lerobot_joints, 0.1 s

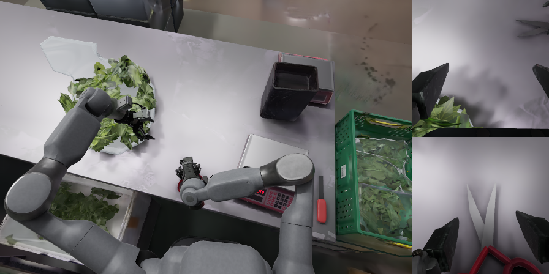R joints -141 -87 100 107 143 7 69, 438 169 41, 58 23 -78, 37 -93 0, 64. L joints -74 -37 115 -74 -64 11 71, 539 328 181, 14 -48 -86, -96 -27 -1, 88. Camera 103 37 1076, 43 5 -90, 12 -99 0
{"right_j1.pos": -141.2, "right_j2.pos": -86.6, "right_j3.pos": 99.8, "right_j4.pos": 107.4, "right_j5.pos": 143.5, "right_j6.pos": 6.6, "right_j7.pos": 68.7, "right_grip.pos": 72, "left_j1.pos": -73.5, "left_j2.pos": -37.2, "left_j3.pos": 115.0, "left_j4.pos": -73.8, "left_j5.pos": -63.7, "left_j6.pos": 10.6, "left_j7.pos": 70.7, "left_grip.pos": 99}

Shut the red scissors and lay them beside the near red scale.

{"right_j1.pos": -143.8, "right_j2.pos": -86.7, "right_j3.pos": 99.9, "right_j4.pos": 106.1, "right_j5.pos": 141.2, "right_j6.pos": 5.8, "right_j7.pos": 69.0, "right_grip.pos": 71, "left_j1.pos": -73.5, "left_j2.pos": -37.2, "left_j3.pos": 115.0, "left_j4.pos": -73.8, "left_j5.pos": -63.7, "left_j6.pos": 10.6, "left_j7.pos": 70.7, "left_grip.pos": 100}
